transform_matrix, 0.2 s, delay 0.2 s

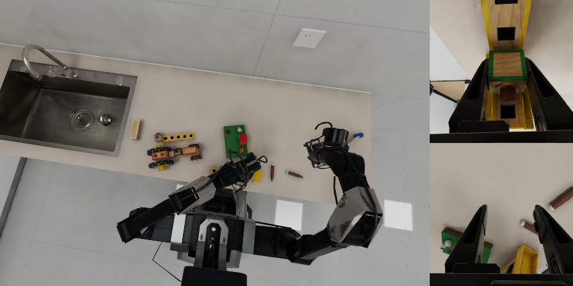R 399 -346 153, 26 0 -97, -87 -44 -23, 47. L 276 -120 50, 0 -41 -91, 100 -2 0, 31. Camera 239 20 950, 18 3 -98, 13 -99 -1
right matrix: 0.422 -0.869 0.257 0.399 -0.900 -0.437 0.000 -0.346 0.113 -0.231 -0.966 0.153; gripper: 0.047
left matrix: 0.021 1.000 -0.005 0.276 0.911 -0.021 -0.412 -0.120 -0.412 0.004 -0.911 0.050; gripper: 0.031

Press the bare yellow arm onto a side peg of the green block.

right matrix: 0.422 -0.870 0.257 0.399 -0.900 -0.436 -0.001 -0.346 0.113 -0.231 -0.966 0.153
left matrix: 0.010 1.000 -0.006 0.274 0.914 -0.012 -0.406 -0.119 -0.406 -0.001 -0.914 0.049; gripper: 0.048
